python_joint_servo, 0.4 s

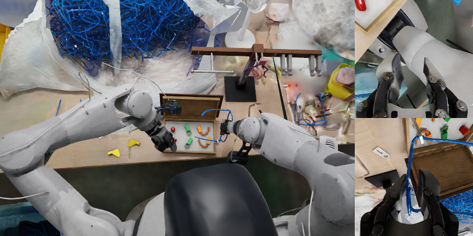R joints -109 87 102 -127 -76 0 -13, 376 -116 135, 33 30 -90, -2 95 31, 17. L joints -13 -41 16 -110 -50 16 -68, 287 79 164, -34 -46 -82, -39 -73 56, 34. Camera 45 54 1144, 34 0 -94, 2 -100 0
right.servo_j([-1.902, 1.520, 1.786, -2.222, -1.329, 0.004, -0.232])
right.gripper.move(0.017)
left.servo_j([-0.227, -0.718, 0.277, -1.924, -0.872, 0.273, -1.185])
left.gripper.move(0.034)

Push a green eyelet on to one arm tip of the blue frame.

right.servo_j([-1.890, 1.401, 1.599, -2.268, -1.633, 0.185, -0.047])
right.gripper.move(0.000)
left.servo_j([-0.233, -0.822, 0.273, -1.876, -0.758, 0.122, -1.248])
left.gripper.move(0.036)
